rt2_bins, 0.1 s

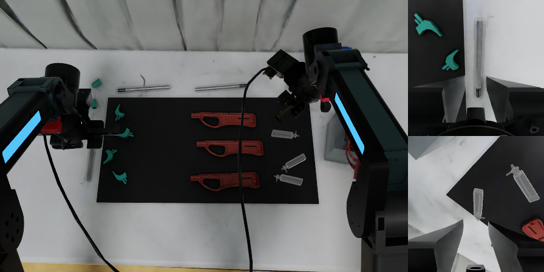R 548 -178 60, 26 11 -96, -70 71 -11, 33. L 423 281 55, 3 0 -100, -4 100 0, 27. Camera 140 -6 853, 36 4 -93, 4 -100 -2

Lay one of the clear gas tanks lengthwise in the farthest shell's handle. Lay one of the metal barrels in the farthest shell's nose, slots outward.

0 128 128 128 128 128 128 155 128 128 128 128 128 128 174
